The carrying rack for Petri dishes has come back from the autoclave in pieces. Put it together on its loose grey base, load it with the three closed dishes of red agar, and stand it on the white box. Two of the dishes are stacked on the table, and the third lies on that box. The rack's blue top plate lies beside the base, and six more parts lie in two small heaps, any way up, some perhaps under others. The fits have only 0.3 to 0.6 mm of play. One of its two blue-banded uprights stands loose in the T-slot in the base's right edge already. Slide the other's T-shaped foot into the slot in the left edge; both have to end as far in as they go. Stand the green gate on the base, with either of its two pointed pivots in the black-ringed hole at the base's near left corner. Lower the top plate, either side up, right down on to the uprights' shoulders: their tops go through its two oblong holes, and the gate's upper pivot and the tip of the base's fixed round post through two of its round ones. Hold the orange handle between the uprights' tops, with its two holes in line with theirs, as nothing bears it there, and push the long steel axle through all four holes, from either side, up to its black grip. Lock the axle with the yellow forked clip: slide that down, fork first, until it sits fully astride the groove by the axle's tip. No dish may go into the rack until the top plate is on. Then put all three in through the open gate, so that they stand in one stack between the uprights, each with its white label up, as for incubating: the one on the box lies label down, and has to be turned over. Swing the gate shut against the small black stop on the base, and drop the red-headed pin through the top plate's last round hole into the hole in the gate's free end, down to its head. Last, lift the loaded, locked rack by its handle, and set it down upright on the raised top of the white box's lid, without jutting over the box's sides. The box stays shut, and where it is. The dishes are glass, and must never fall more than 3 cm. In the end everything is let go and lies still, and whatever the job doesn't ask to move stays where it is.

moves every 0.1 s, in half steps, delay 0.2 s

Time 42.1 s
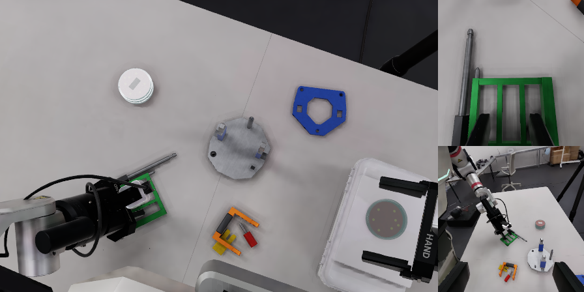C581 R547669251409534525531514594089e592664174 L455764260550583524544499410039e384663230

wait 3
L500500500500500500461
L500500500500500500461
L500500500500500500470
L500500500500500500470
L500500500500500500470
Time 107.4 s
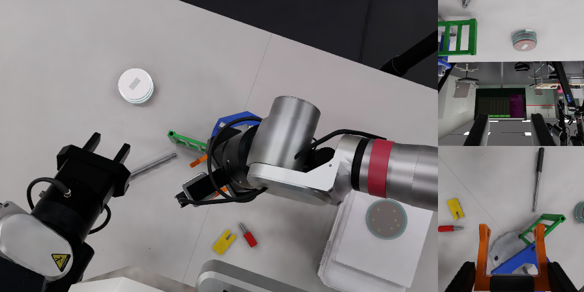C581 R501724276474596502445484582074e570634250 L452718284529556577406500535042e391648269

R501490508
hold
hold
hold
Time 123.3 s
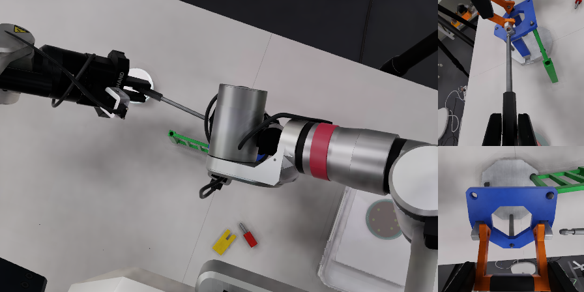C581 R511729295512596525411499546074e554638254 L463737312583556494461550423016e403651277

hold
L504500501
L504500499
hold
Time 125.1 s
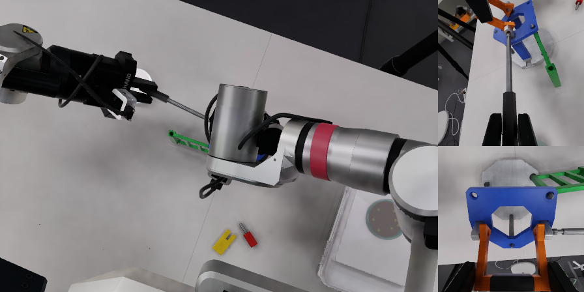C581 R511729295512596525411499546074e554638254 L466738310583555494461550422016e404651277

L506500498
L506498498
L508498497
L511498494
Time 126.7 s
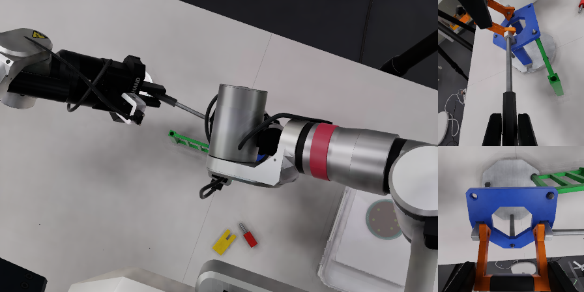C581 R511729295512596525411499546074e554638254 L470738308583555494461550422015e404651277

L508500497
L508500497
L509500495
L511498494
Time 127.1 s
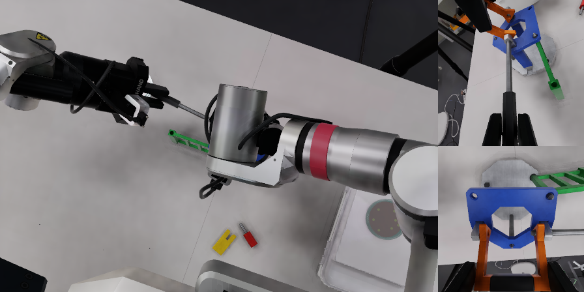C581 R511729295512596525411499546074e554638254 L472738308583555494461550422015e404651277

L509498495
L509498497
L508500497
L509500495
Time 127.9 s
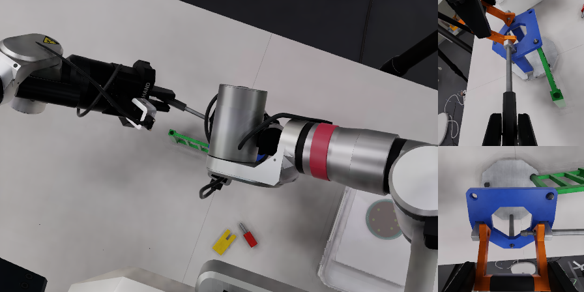C581 R511729295512596525411499546074e554638254 L475738306583555494461550422015e404651277

L511498494
L509500497
L509500497
L511500494
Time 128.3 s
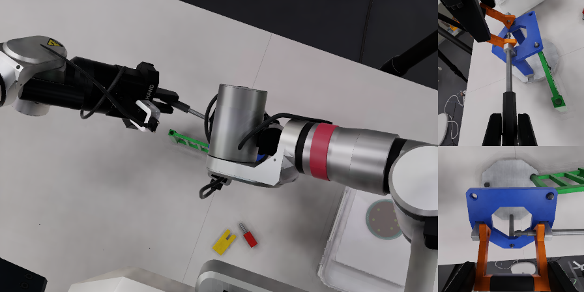C581 R511729295512596525411499546074e554638254 L476738305583555494461550422015e404651277

L511500494
L507500495
L507500495
L509500495
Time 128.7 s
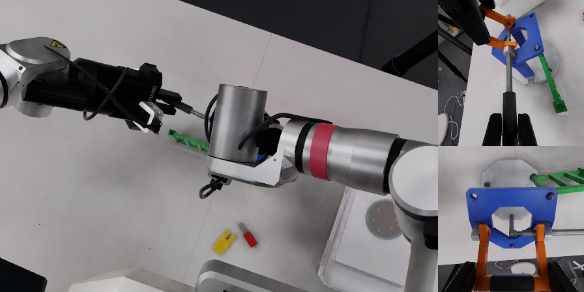C581 R511729295512596525411499546074e554638254 L477738305583555494461550422015e404651277

L511500494
L511500494
L511500494
L511500494
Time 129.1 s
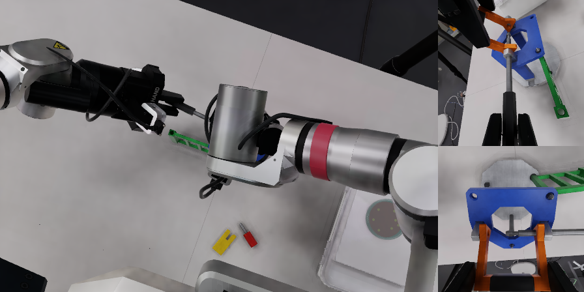C581 R511729295512596525411499546074e554638254 L479738304583555494461550422015e404651277

L511500494
L511498494
L511498494
L509500495
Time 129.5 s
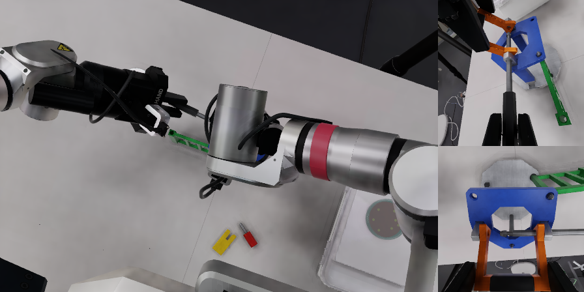C581 R511729295512596525411499546074e554638254 L480738303583555494461550422016e405651278

L509500495
L511500494
L511500494
L511500494
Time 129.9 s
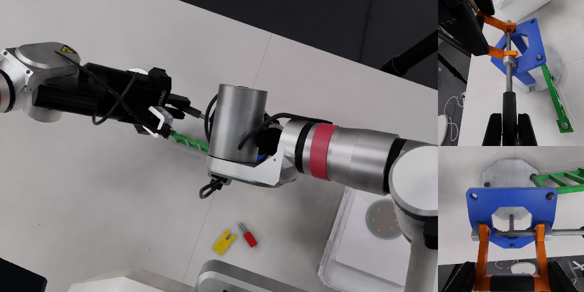C581 R511729295512596525411499546074e554638254 L482738303583555494461550422016e405651278

L511498494
L509498495
L509500495
L509500495
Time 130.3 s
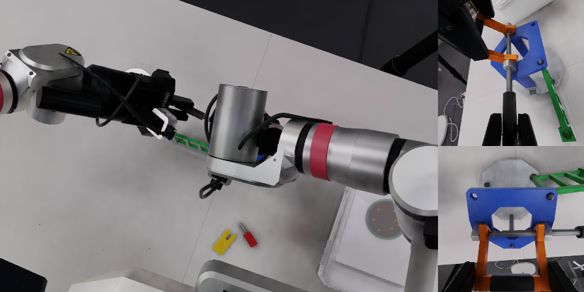C581 R511729295512596525411499546074e554638254 L483738302583556494461550422016e405651278

L511500494
L509500495
L511498494
L513498493
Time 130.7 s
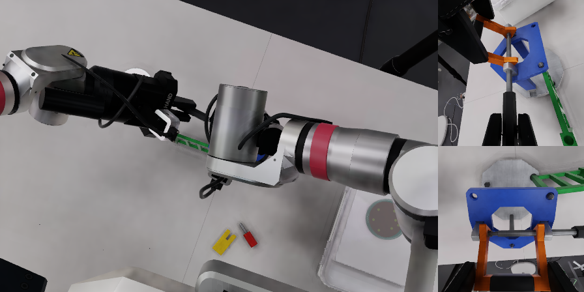C581 R511729295512596525411500546074e554638254 L484738301583556494461550422016e405651278

L513498493
L512498492
L513500493
L513500493
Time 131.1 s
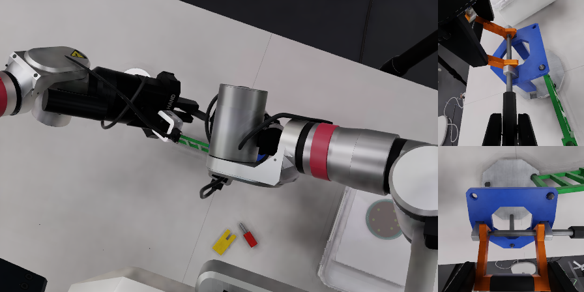C581 R511729295512596525411500546074e555638254 L486738301583556494461550422015e406651278

L512500492
L512498492
L512498492
L513500493
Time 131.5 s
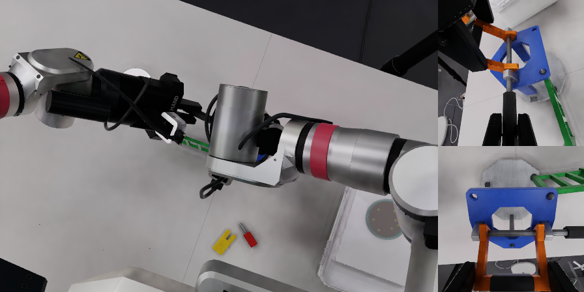C581 R511729295512596525411500546074e554638254 L487738300583556494461550422015e406652278

L513500493
L513500493
L512498492
L512498492
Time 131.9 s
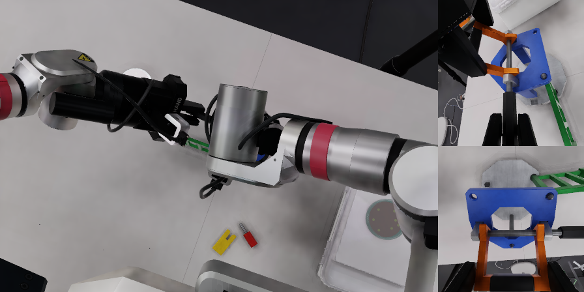C581 R511729295512596525411500546074e554638254 L489738299583556494461550422015e406652278

L511500494
L511500494
L513498493
L512498492
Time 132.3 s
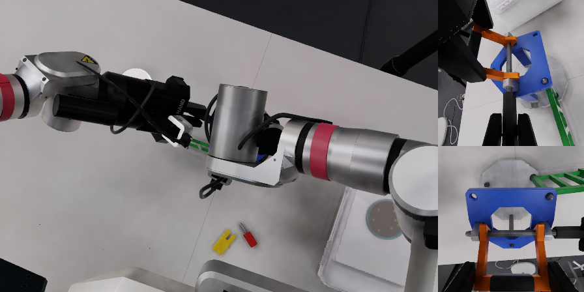C581 R511729295512596525411499545074e554638254 L490738299583556494461550422015e407652278

L510498492
L507500495
L507500495
L505500496
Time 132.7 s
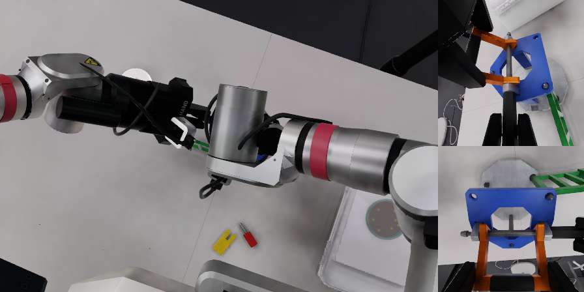C581 R511729295512596525411499545074e554638254 L491738298583556494461550422015e407652278

L505498496
L505498496
L505500496
L505500496
L505498496
R500500500500500500514 L505498496498502501540
R500500500500500500514 L505498496498502501540
R502500499500500500512 L501500497500500500535
L497502499500500500515
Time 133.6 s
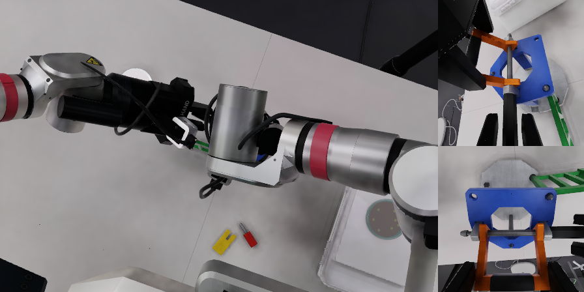C581 R511729295512596525411499545086e554638254 L492738298583556494461549422043e407652278

hold
hold
hold
hold
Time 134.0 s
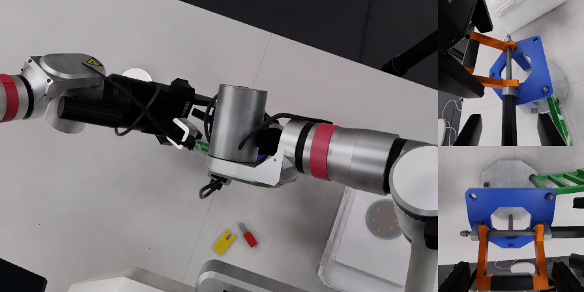C581 R511729295512596525411499545087e555637255 L492738298583556494461549422057e406651278

R507470495 L474472505
R511440490 L448444510
R520428495 L431436520
R530432494 L431440520
R538436495 L430442523
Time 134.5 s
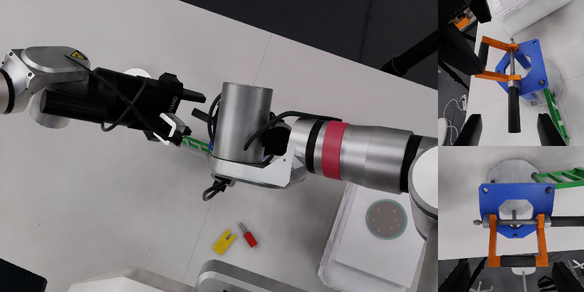C581 R514720293512596525411499545087e560632254 L483729299583555493461549422057e400644278

R540436494 L430442523
R542438493e540438486 L430442523
R543438495e537434485 L430442523
R527464499 L457468515
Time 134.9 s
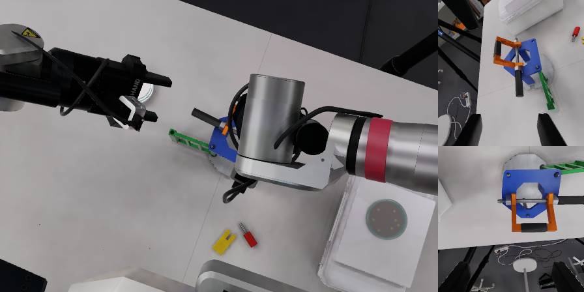C581 R522707292512596525411499546087e568622252 L469717303583555493461549422057e393633277

R506490500 L485492505
hold
hold
hold
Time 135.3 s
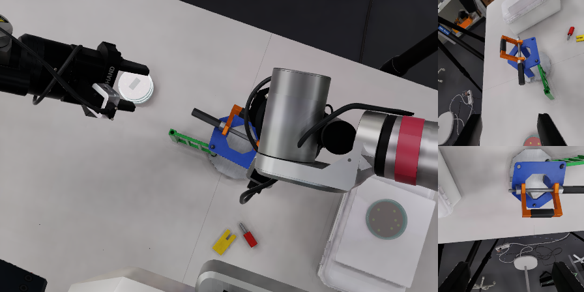C581 R526702292512596525411499546087e572618251 L464713305583555493461549422057e390628275

R495516491496502501500e498510501
R485558469486504509500e497540503
R471610436474508516500e496576499
R458648400463512522500e491606493
R444662371458514525500e487624481
R435658353456516526500e484630467
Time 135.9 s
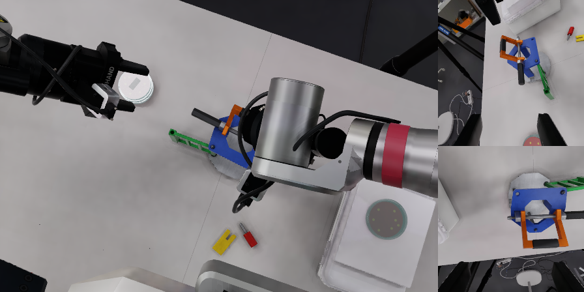C581 R520721280502600509414497551087e570630250 L464713305583556494461549422057e390628275

R428640345458518525500e478626457
R431612353463518522500e479608452
R442580378470514517500e480582456
R462546424482508510500e487548471
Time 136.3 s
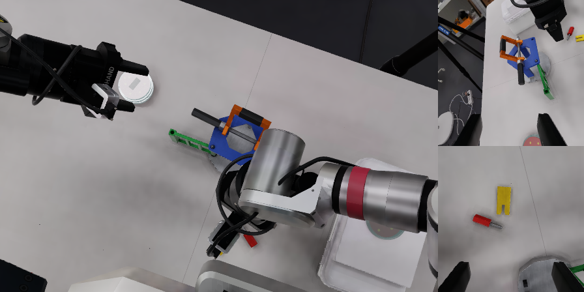C581 R505750250483597481421499561087e567653244 L464713305583556494461549422057e390628275

R486518471493504505500e495518487
R498504494
hold
hold
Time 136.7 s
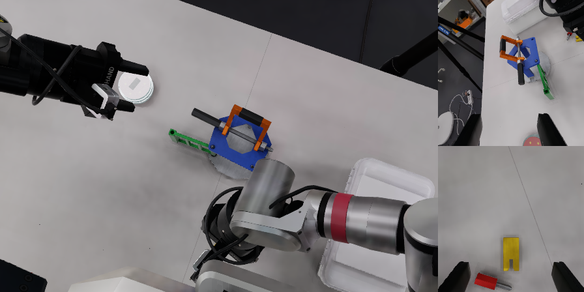C581 R501756241478594474423500564087e565661239 L464713305583556494461549422057e390628275

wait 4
R500502500500500500460
R498504501500500500460
R498506501500500500465
R497506499498498501484
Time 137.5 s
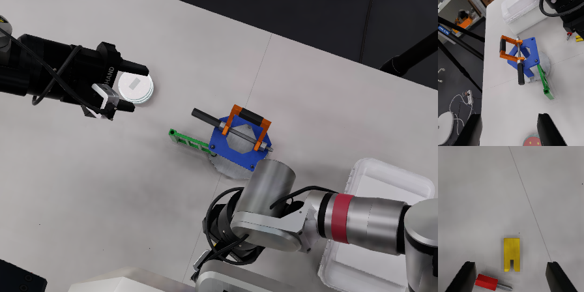C581 R501756240478594474424500564054e565661239 L464713305583556494461549422057e390628275

R499506498498498501494
R499506498
R497506499
R497508499e499512490
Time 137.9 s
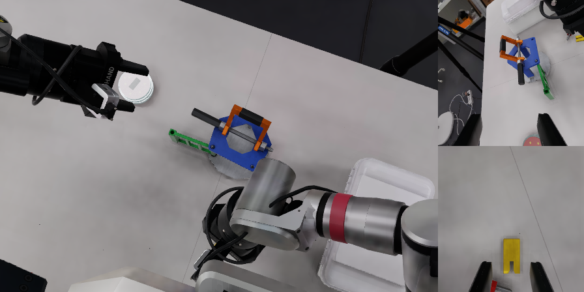C581 R501758240478594473423500564039e564662239 L464713305583556494461549422057e390628275

R499508498e500512489
R499506498499500503500
R498506501
R498506501
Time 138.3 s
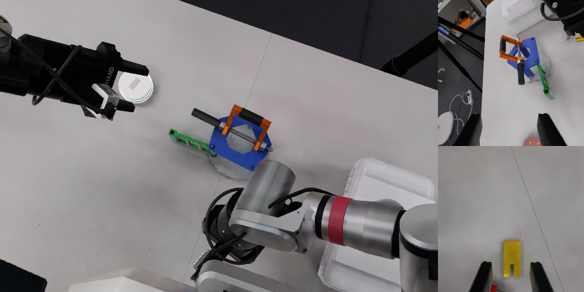C581 R500759240477593473423500563039e564664237 L464713305583556494461549422057e390628275

R498506501
R497506499
R499504498498500501500
R499506498
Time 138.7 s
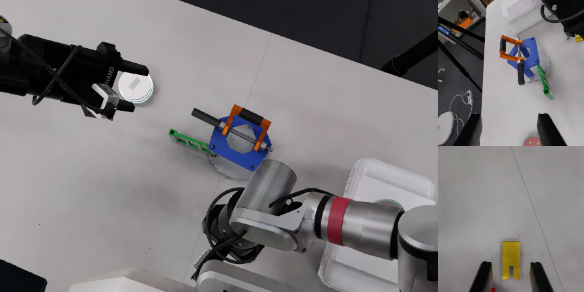C581 R500760240477593473423499564039e564664237 L464713305583556493461549422057e390628275

R497506499
R495506498
R497506499
R499506498
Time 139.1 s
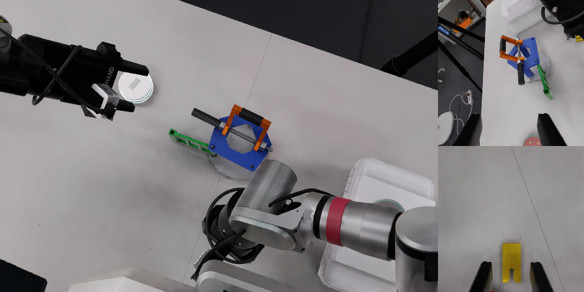C581 R500761240476593472423500564039e563665237 L464713305583556493461549422057e390628275

R497506499
R497506499
R499506498
R499506496
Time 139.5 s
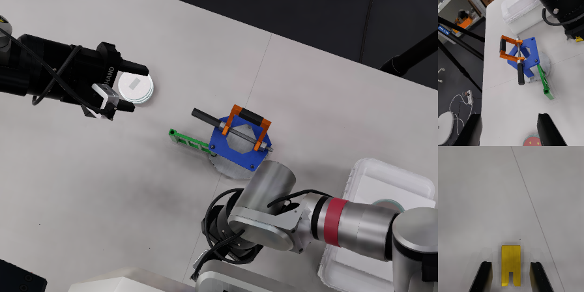C581 R500762240476593472423500564039e562666236 L464713305583556493461549422057e390628275

R497506497
R497508499
R499508498
R499506496
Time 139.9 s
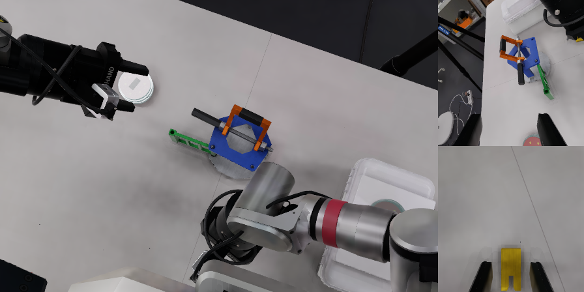C581 R499763239476593472423500564039e562666236 L464713305583556493461549422057e390628275

R497506497
R497506499
R499506498
R499506498
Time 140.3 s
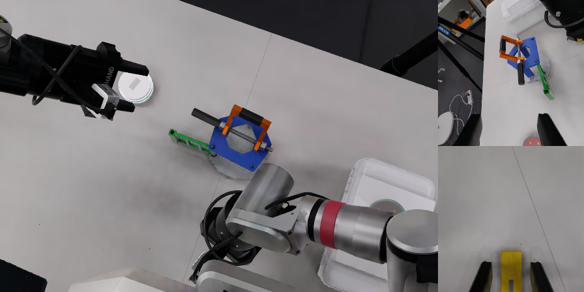C581 R499764239476593472423500564039e561667236 L464713305583556493461549422057e390628275

hold
hold
hold
hold
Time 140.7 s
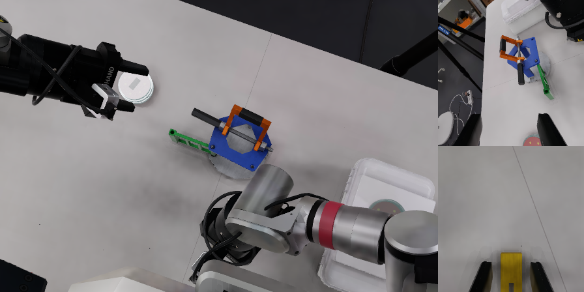C581 R499765239476593472423500564039e561667235 L464713305583556493461549422058e390628275

R500500500500500500461
R500500500500500500461
R500500500500500500476
R500500500500500500477
R500500500500500500477
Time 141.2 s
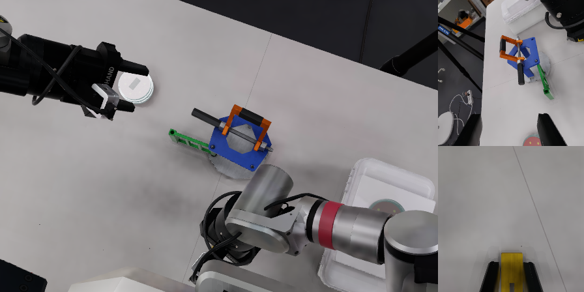C581 R499765239476593472423500564023e561667236 L464713305583556493461549422058e390628275

R500500500500500500477
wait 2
R500490500
R500480500
R501454504
R502434506
R500456506
R502488506
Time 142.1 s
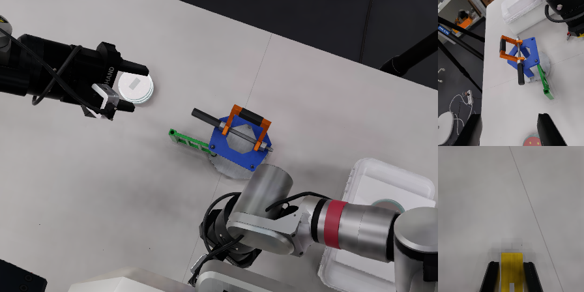C581 R499757238476593471423500564023e563664237 L464713305583556493461549422058e390628275

hold
R501498504
hold
hold
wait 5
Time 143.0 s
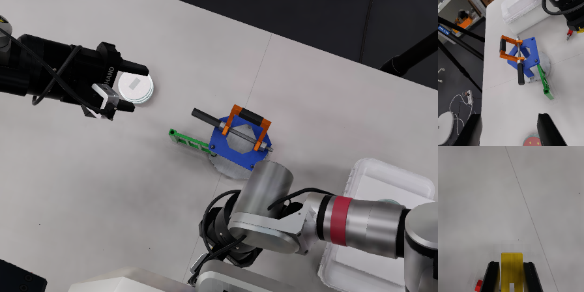C581 R499755238476593472423500564023e565662238 L464713305583556493461549422058e390628275

R497500497e500500500
R488498489496502508490e501502497
R472494482495506515490e506504494
R461490474490510519490e507508489
R447484464488514526490e509512484
R439476466487520530490e512512481
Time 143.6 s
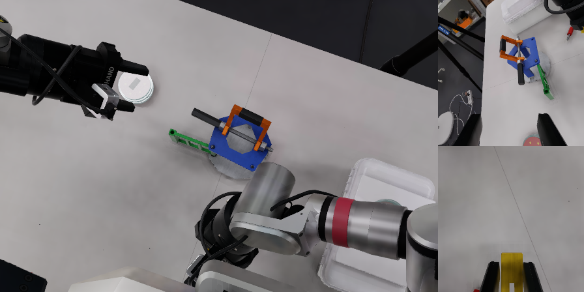C581 R494753235467589469426496567023e566663237 L464713305583556493461549422058e390628275

R433468466484524533490e514514478
R429462474483530536490e515514476
R428456483484534538490e516516473
R435452496486540537490e517516471
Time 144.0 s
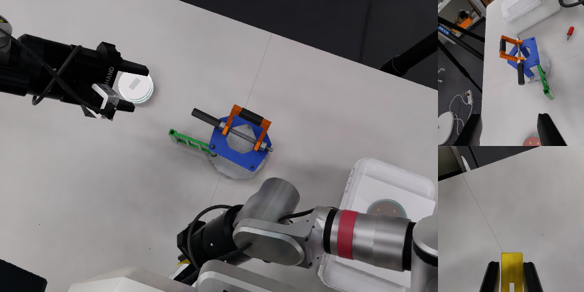C581 R479746230441574469442487580023e569665233 L464713305583556493461549422058e390628275

R441450508485546535490e518516468
R454452520484550531490e518516466
R470460534482554528490e519516464
R486470545482558521490e518514462
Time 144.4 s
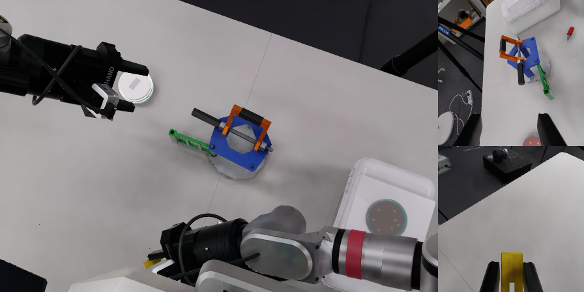C581 R466735232416553487476486596023e573668227 L464713305583556493461549422058e390628275

R504484554479562514490e518514462
R523498553480564509490e518512460
R542516547481562500490e517512458
R558534537476562493490e517512458
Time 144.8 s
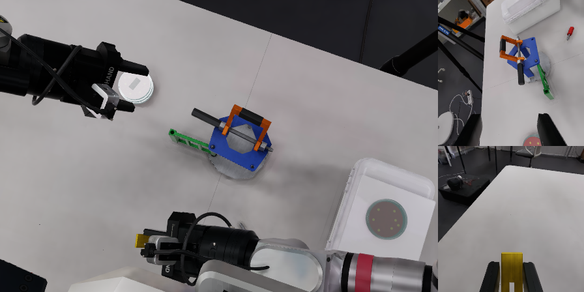C581 R467731245412542522523498597023e576671219 L464713305583556493461549422058e390628275

R573546525474560488490e515510459
R583556507472554482490e515508459
R590562489471550478490e514506461
R592564474470546477490e513504464
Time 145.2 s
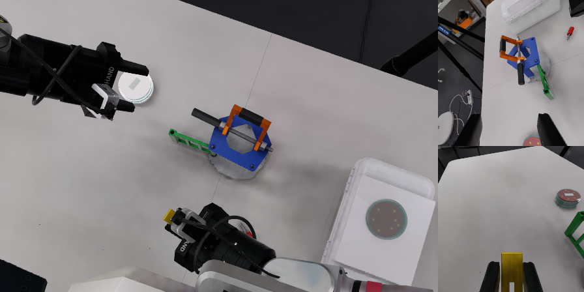C581 R482740251433556548563510577023e580673211 L464713305583556493461549422058e390628275

R592564455469540473490e511504464
R587560441469534473490e509502465
R580552433469528473490e510502469
R575544429470522475490e509500471
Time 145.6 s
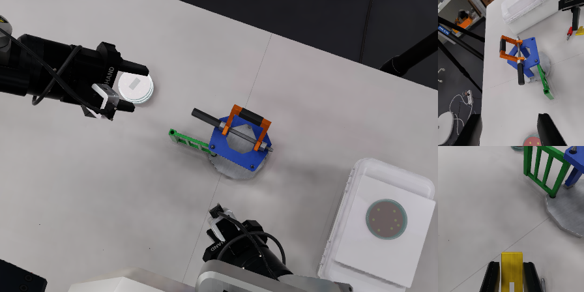C581 R502753244462577550586509551023e582673204 L464713305583556493461549422058e390628275

R564534430473518478490e508500474
R554526438478514480490e505500479
R541518447482510485490e505500483
R530512458485506488490e504500488
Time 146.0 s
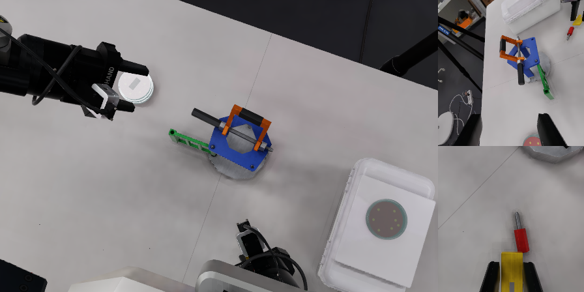C581 R516761230483591538593502537023e584673199 L464713305583556493461549422058e390628275

R516508473491504493490e501500491
R504504488e501500496
R500502494
R499500496
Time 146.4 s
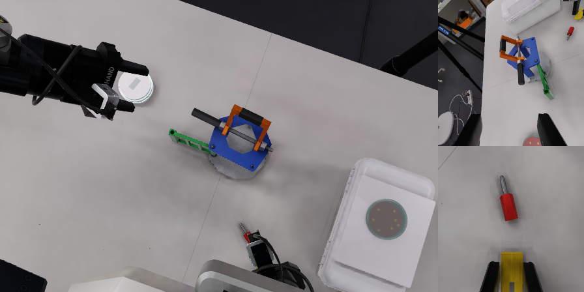C581 R521762225489594532594499534023e584673197 L464713305583556493461549422058e390628275

R501500496
R499500496
R499502496
R499502496
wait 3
R500502500
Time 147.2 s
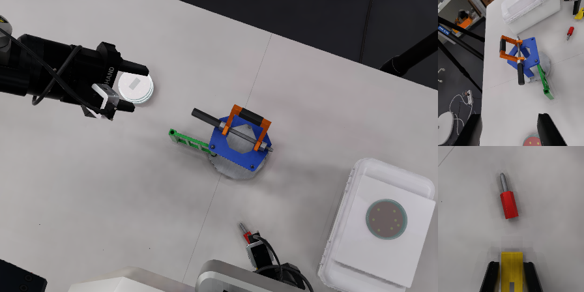C581 R521763224489594532594499534023e584674197 L464713305583556493461549422058e390628275

R500504500
R500506500
R500506500
R500506500
R500506500
R500506500
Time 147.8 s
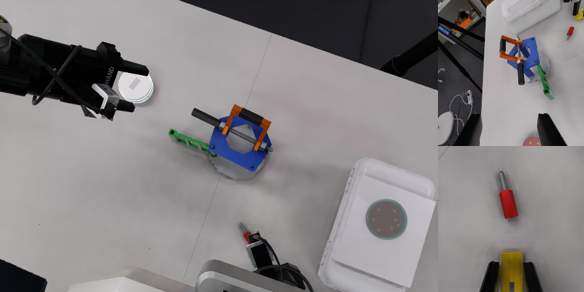C581 R521764224489594532594499534023e583674197 L464713305583556493461549422058e390628275

R498506501
R497506499
R499506498
R500504500
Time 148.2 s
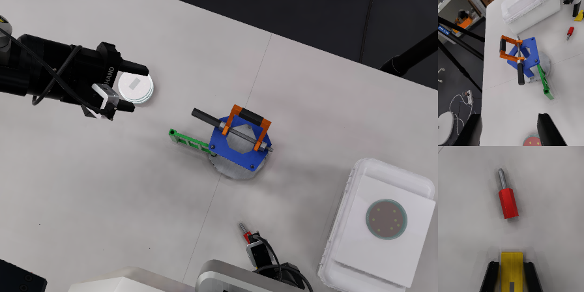C581 R521765225489594532594499534023e583674197 L464713305583556493461549422058e390628275

R500500500
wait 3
R500500500500500500517
R500500500500500500517
R500500500500500500514
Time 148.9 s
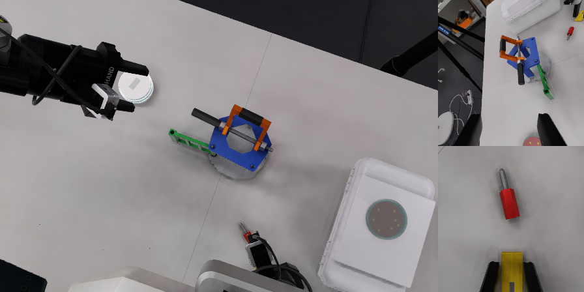C581 R520765224489594532594499534025e583674197 L464713305583556493461549422058e390628275

hold
hold
hold
hold
